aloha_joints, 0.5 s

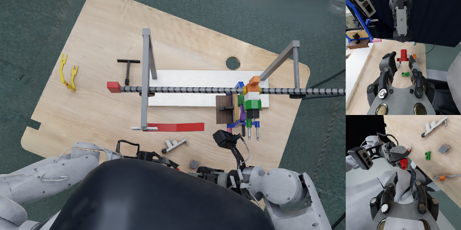R joints -83 -44 58 -116 1 13 67, 195 -50 178, -21 77 -60, 17 -57 -80, 34. L joints 101 -56 -50 -96 97 -27 31, 182 1 141, 26 -96 -13, -97 -26 -2, 32. Camera 193 9 1092, 15 6 -99, 37 -93 0
[1.755, -0.970, -0.881, -1.673, 1.687, -0.467, 0.534, 0.26, -1.454, -0.766, 1.006, -2.027, 0.025, 0.222, 1.176, 0.28]

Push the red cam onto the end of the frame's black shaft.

[1.755, -0.970, -0.881, -1.673, 1.687, -0.467, 0.534, 0.00, -1.442, -0.824, 0.945, -2.000, -0.036, 0.244, 1.142, 0.27]
